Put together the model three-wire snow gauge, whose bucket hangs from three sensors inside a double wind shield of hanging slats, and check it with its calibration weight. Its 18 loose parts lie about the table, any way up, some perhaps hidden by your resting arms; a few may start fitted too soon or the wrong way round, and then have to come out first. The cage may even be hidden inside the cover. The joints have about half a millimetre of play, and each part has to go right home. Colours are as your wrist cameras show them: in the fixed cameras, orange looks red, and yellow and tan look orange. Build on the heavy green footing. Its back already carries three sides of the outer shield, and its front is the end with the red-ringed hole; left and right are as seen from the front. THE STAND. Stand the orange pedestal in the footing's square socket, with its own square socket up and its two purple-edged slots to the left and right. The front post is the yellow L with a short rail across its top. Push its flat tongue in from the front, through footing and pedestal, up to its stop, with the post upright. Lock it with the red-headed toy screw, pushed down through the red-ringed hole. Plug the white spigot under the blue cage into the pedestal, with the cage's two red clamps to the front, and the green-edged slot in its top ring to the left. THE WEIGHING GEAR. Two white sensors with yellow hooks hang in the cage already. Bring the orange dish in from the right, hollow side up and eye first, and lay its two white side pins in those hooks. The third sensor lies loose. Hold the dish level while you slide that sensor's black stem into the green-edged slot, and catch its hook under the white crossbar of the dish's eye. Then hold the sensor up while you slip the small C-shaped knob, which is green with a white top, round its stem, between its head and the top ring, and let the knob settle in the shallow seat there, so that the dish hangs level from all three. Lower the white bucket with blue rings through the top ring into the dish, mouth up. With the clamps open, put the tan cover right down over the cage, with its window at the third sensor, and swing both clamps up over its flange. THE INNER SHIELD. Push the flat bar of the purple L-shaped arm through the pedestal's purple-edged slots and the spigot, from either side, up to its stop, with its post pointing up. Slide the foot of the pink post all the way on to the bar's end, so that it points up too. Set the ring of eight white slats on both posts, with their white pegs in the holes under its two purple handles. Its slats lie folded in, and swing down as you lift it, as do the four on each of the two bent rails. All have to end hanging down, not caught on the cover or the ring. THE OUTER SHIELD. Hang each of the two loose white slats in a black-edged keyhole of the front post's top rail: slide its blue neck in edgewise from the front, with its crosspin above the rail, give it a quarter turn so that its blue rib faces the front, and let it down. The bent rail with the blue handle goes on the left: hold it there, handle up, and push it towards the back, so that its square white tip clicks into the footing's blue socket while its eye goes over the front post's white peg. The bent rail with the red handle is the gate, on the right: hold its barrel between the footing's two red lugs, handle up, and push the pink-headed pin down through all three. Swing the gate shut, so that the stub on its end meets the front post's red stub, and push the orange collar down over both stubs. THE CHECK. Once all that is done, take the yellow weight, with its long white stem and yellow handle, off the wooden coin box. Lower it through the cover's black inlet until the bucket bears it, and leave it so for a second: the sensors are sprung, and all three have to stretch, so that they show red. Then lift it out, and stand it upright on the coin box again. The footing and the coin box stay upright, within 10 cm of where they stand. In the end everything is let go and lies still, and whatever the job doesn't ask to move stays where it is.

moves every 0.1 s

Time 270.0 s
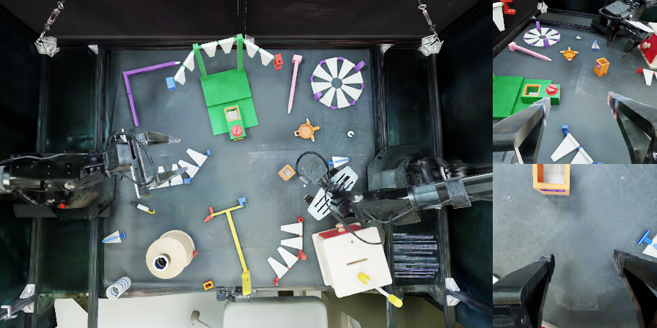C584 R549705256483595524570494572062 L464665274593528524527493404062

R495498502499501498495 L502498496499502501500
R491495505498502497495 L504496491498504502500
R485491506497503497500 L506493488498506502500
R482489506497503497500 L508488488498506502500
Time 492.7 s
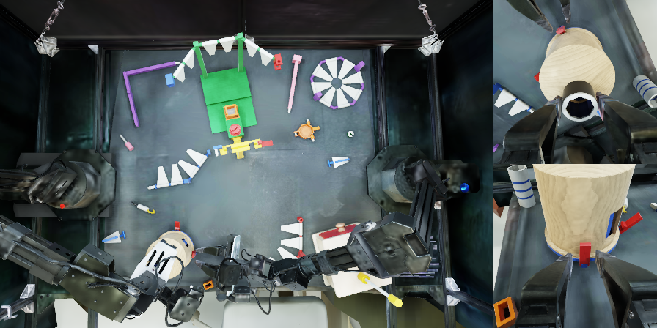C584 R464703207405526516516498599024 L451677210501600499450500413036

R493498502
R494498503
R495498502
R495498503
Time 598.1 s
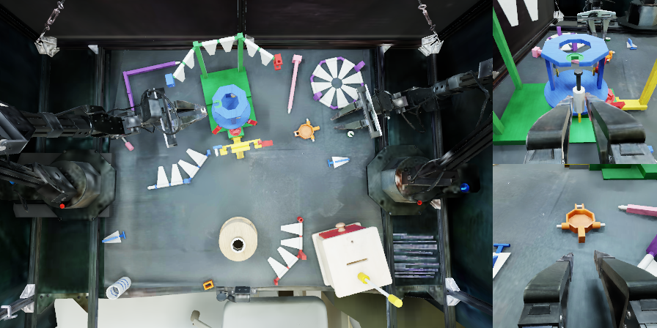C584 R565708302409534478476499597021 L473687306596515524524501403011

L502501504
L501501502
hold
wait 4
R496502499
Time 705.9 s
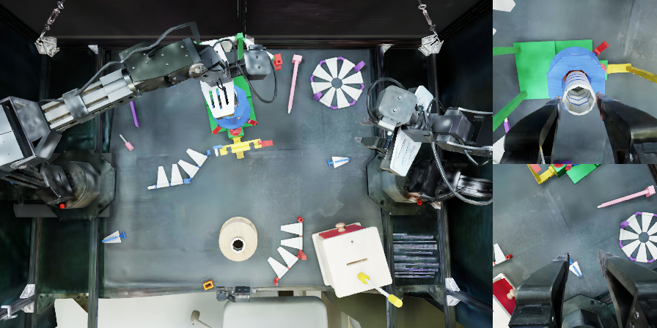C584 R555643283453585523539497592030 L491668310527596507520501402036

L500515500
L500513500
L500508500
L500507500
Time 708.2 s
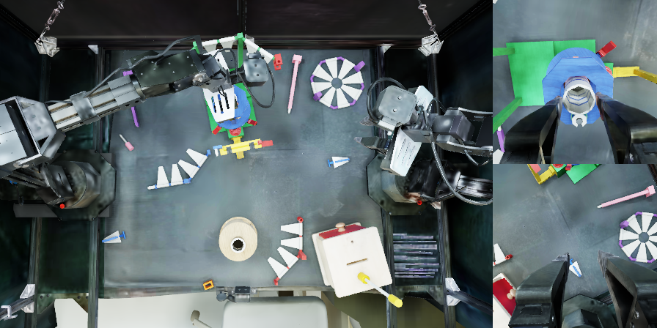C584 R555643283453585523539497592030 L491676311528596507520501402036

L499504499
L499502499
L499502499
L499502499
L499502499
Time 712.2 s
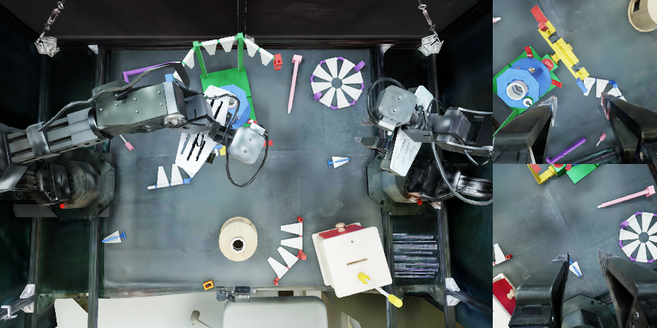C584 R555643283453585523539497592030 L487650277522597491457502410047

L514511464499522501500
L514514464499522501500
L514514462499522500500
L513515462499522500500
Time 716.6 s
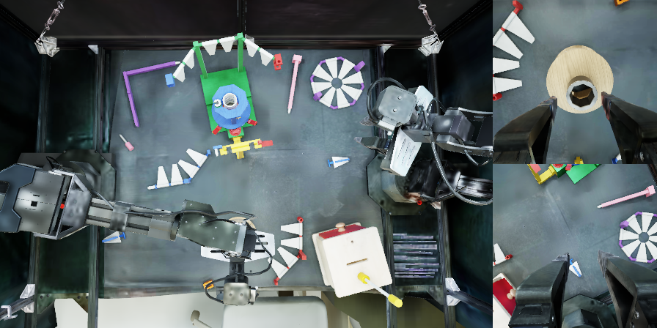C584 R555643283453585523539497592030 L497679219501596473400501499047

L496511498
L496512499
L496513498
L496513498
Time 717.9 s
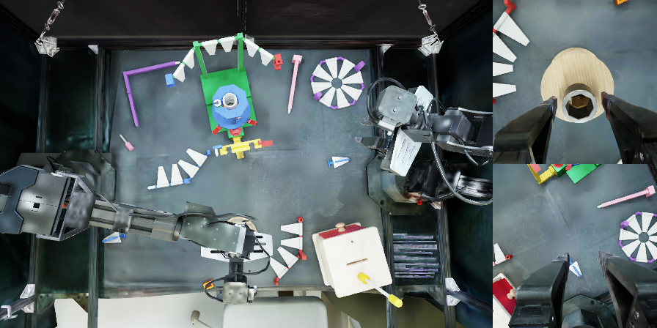C584 R555643283453585523539497592030 L496683218500596473400500500047

hold
hold
hold
L500500500500500500460
L500500500500500500460
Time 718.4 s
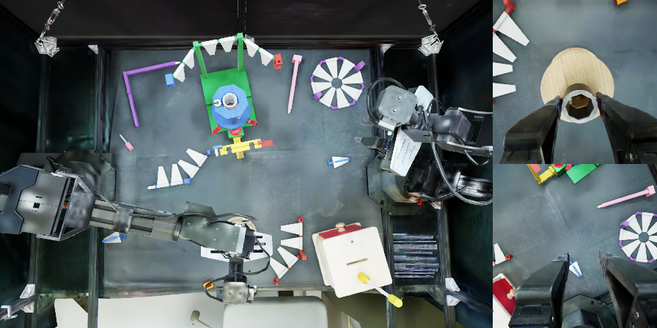C584 R555643283453585523539497592030 L496684218500596473400500500036

L500500500500500500465
L500500500500500500465
L500499500500500500465
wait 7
L501485500
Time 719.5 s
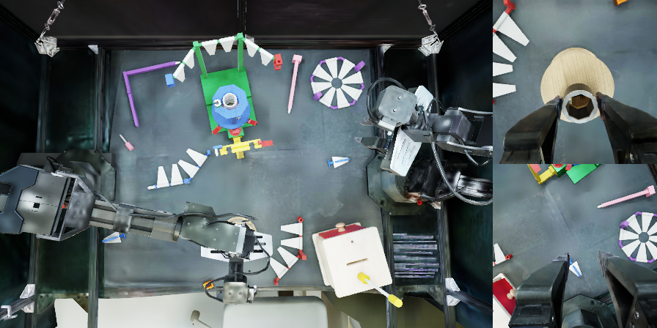C584 R555643283453585523539497592030 L495683218499596473400499500036

L501470501
L495454503
L489444506
L479435510499498496490
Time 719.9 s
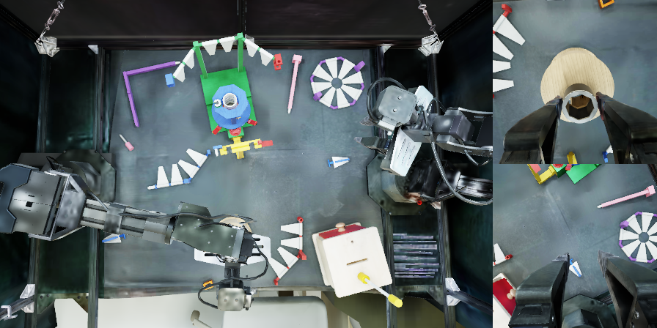C584 R555643283453585523539497592030 L492672218496596473400496501036

L471433513499498496490
L465435516498499496490
L460441518
L456446520499498499490
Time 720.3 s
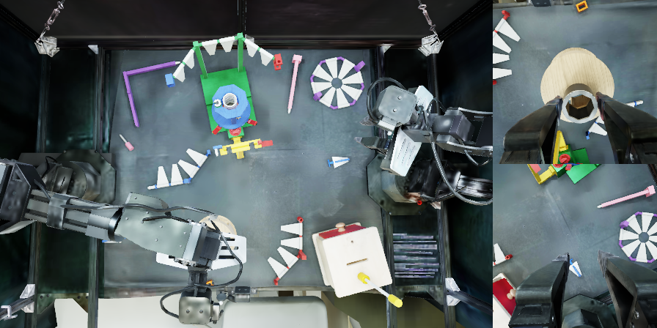C584 R555643283453585523539497592030 L479651222499596472400499501036

L454450521
L462455526501490500490
L472460531503483500490
L486470533503479501490
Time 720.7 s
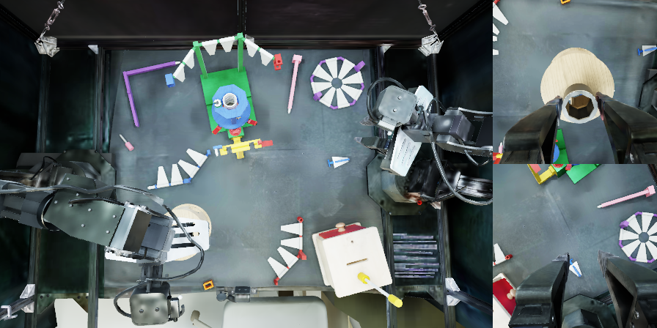C584 R555643283453585523539497592030 L466636230501597474401498489036

L496475532503478500490
L504480530503477499490
L506482529503477499490
L507483528503477499490
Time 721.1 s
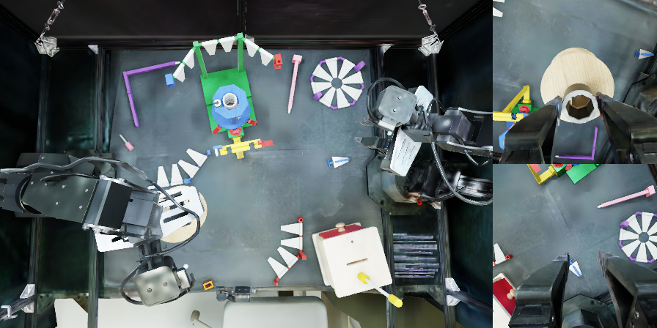C584 R555643283453585523539497592030 L466631239505597478406497466036

L508485528503477499490
L508487528503477499490
L508489528502477500490
L507489528502476500490
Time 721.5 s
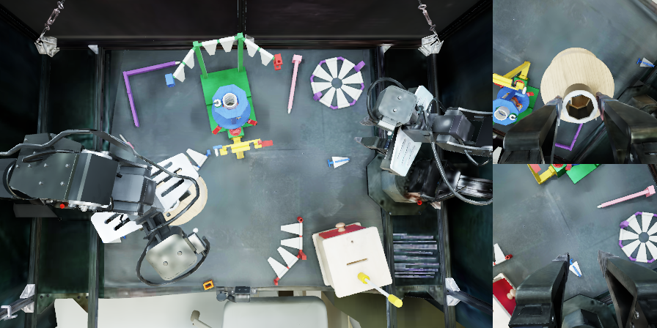C584 R555643283453585523539497592030 L468626249511598484421499439036

L507489529502476500490
L506489528502477499490
L505489528502477499490
L504490528502476499490
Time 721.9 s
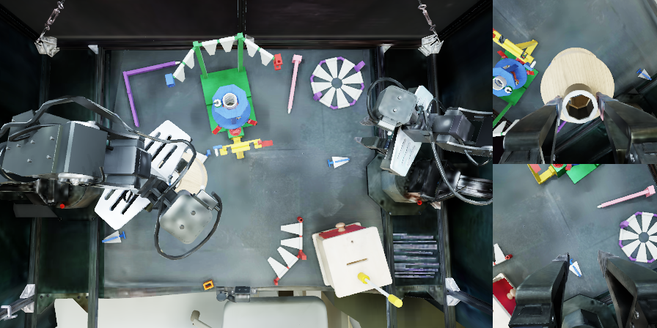C584 R555643283453585523539497592030 L469622258515598489441500419036

L503490528502476499490
L503490528502477499490
L502490528501477499490
L501490527501476499490
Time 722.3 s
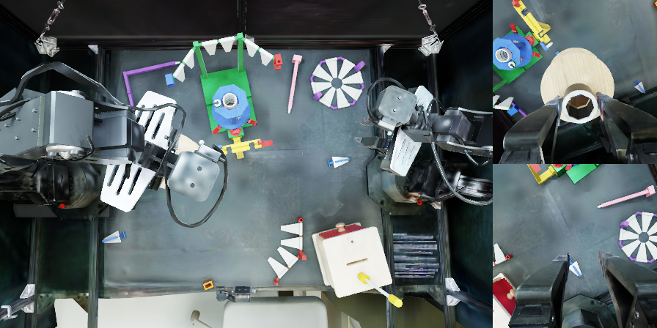C584 R555643283453585523539497592030 L469618266517598495466501406036

L500490527501476498490
L499490527502476498490
L498489527502476498490
L498490527501476498490
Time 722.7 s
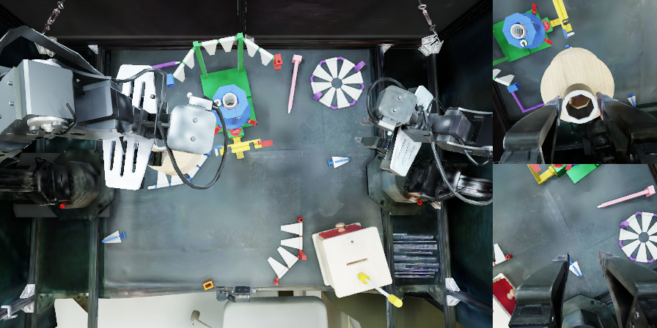C584 R555643283453585523539497592030 L467615274520598501493503400036

L498490528501477498490
L496491527501477498490
L496491526501476498490
L495492526501476498490
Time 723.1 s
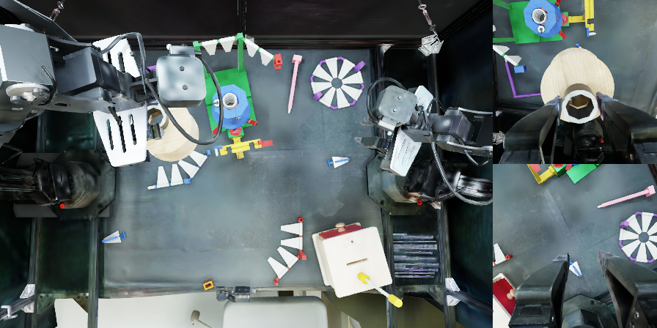C584 R555643283453585523539497592030 L465611282521598507521503402036

L495491525501476497490
L495492526501476497490
L496494526501476497490
L500498529501476497490
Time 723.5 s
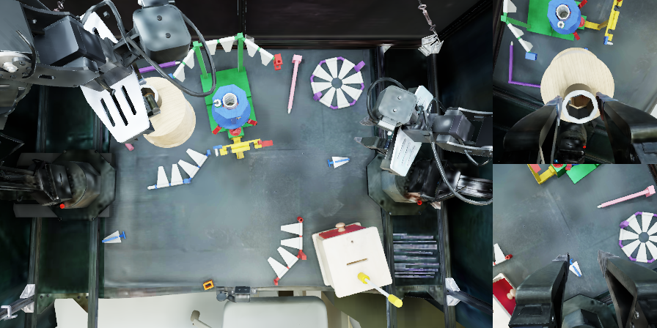C584 R555643283453585523539497592030 L463609289521597513547502412036

L504501530501476497490
L514511529501482498490
L523519527501487498490
L527523525501491499490
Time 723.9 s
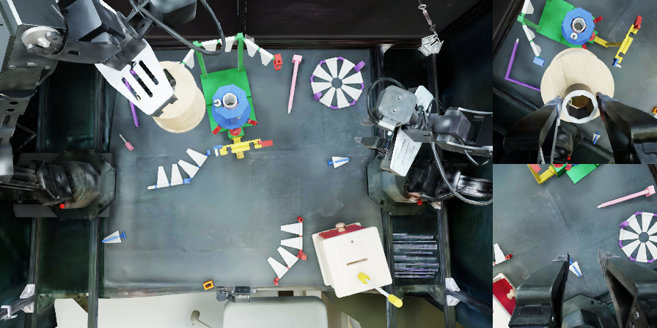C584 R555643283453585523539497592030 L467612298521596517563500422036

L527528522501494500490
L527532520501496500490
L527533518
L518524514
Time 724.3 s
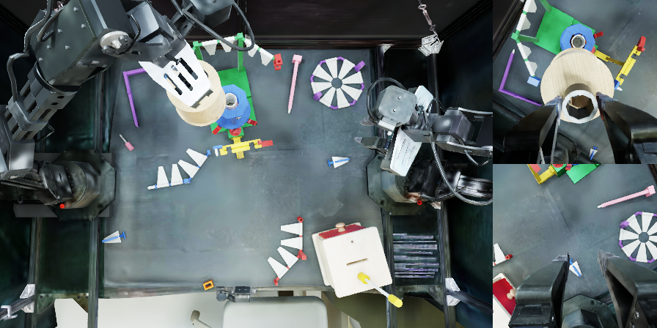C584 R555643283453585523539497592030 L477622303521596518565500424036

L517525514
L519529515
L522532516
L517525513
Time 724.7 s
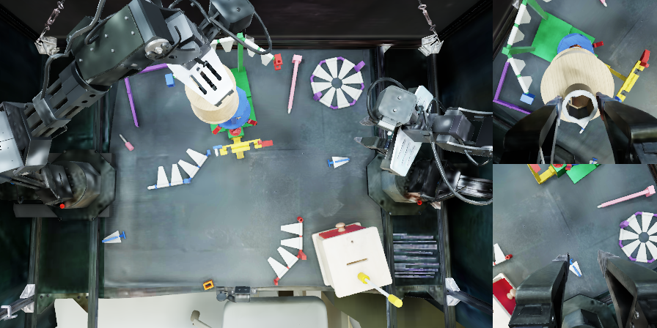C584 R555643283453585523539497592030 L484631306521596518565500424036

L513522513
L510520511
L509519511
L508516510
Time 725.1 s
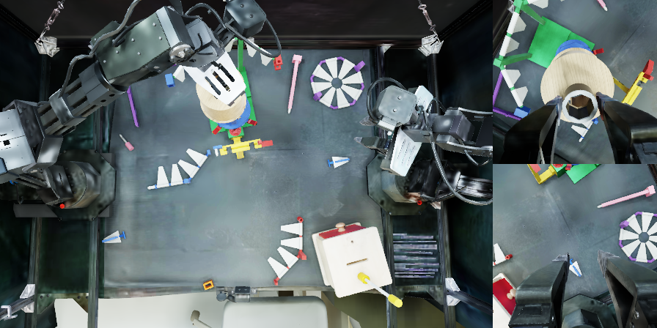C584 R555643283453585523539497592030 L488637308521596518565500424036

L506513509
L504511509
L503508508
L503509508
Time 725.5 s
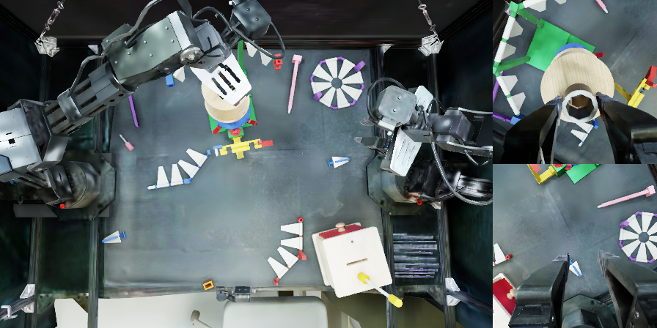C584 R555643283453585523539497592030 L490641309521596518565500424036

L503508508
L503508508
L501506508
L500503507
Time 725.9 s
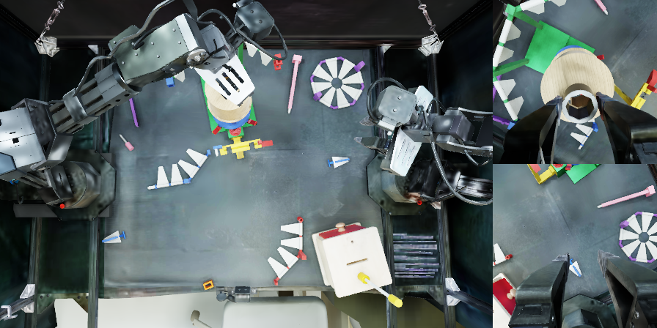C584 R555643283453585523539497592030 L491643310521596518565500424036

L499502506
L499502506
L499500506
L499501506
L498500505
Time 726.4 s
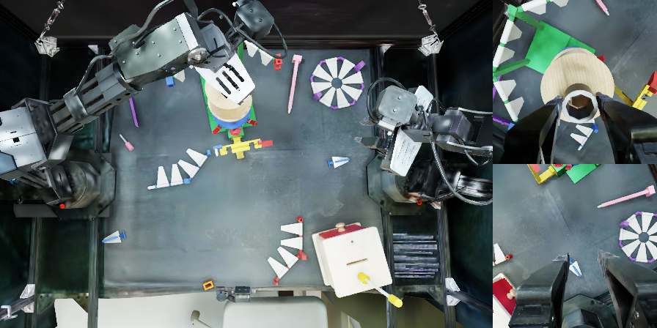C584 R555643283453585523539497592030 L491643311520596518566500425036

L499500504
hold
hold
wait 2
L500503499
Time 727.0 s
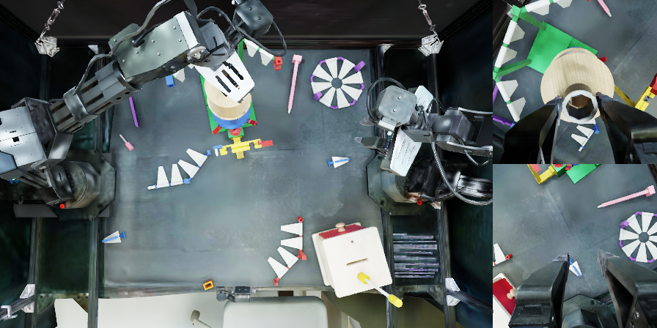C584 R555643283453585523539497592030 L491643311520596519566501425036

L500506500
L500507500
L499505499
L499503499
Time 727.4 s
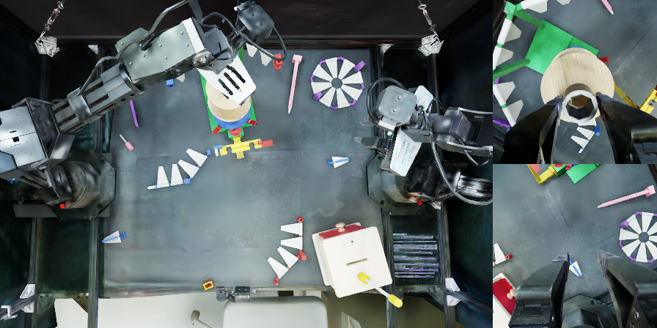C584 R555643283453585523539497592030 L491648312519597518566501425036

L499500499
L498496499
L498493499
L498492499
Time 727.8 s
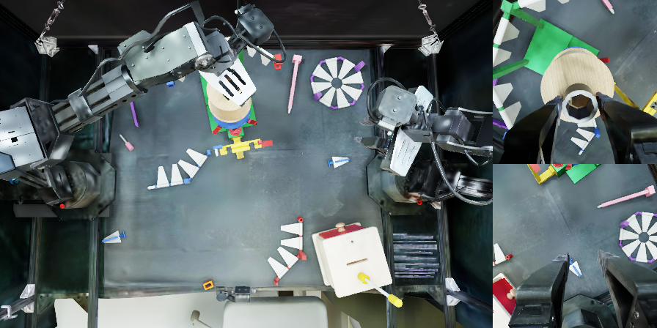C584 R555643283453585523539497592030 L491650312519597518566501425036

L498492499
L498492499
L498491499
L498493499
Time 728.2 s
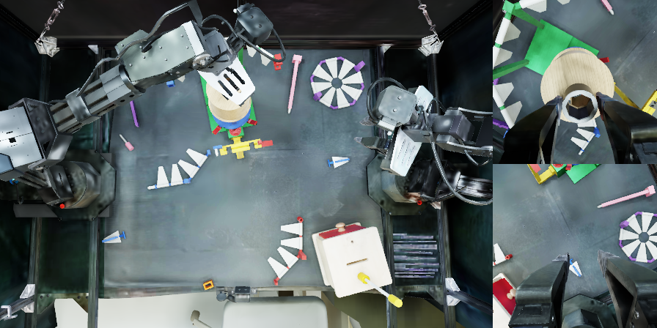C584 R555643283453585523539497592030 L491648311520596518566501425036

L499496499
L500498499
hold
hold
L501500498
L502500498
L501500499
L501500499
L501500499
L501500499
L501500499
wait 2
L501501499
L502501498
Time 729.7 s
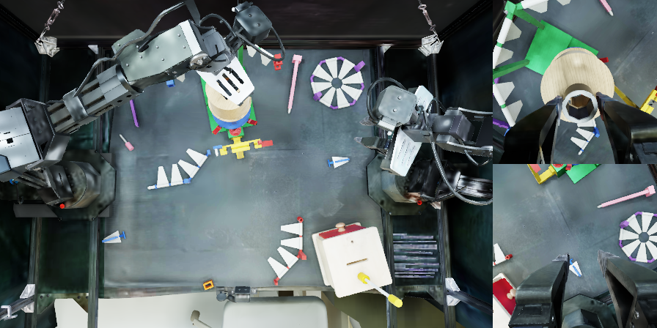C584 R555643283453585523539497592030 L491648311520596519567501425036

L502501498
L501501499
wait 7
L500502500
L500504500
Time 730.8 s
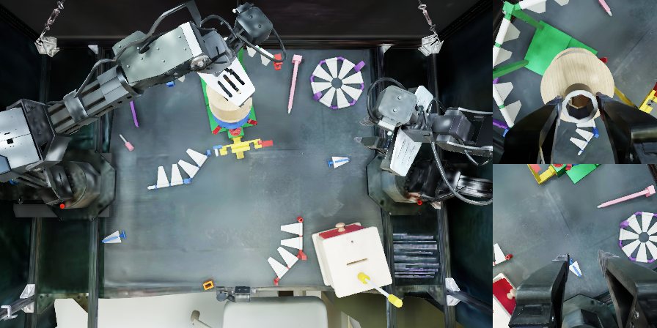C584 R555643283453585523539497592030 L491648311520596519566501425036

L500504500
L499502500
hold
hold
hold
